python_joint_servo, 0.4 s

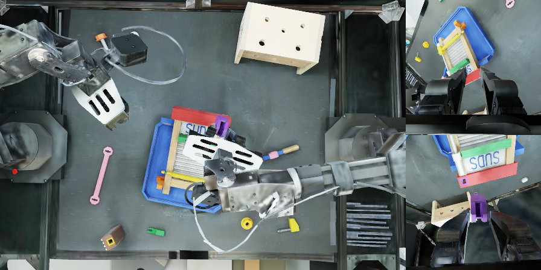R joints 10 13 -11 -28 92 -59, 40 -51 230, 48 -1 -88, 31 94 16, 25. L joints 26 -12 5 -22 89 -17, 64 151 290, -29 -25 -92, 70 61 -39, 19. Camera -4 -1 859, 5 -2 -100, 1 -100 2
right.servo_j([0.166, 0.221, -0.185, -0.489, 1.610, -1.032])
right.gripper.move(0.025)
left.servo_j([0.458, -0.201, 0.093, -0.385, 1.557, -0.294])
left.gripper.move(0.019)

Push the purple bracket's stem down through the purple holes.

right.servo_j([0.135, 0.203, -0.124, -0.364, 1.583, -1.203])
right.gripper.move(0.000)
left.servo_j([0.290, -0.396, 0.289, -0.217, 1.486, -0.130])
left.gripper.move(0.018)
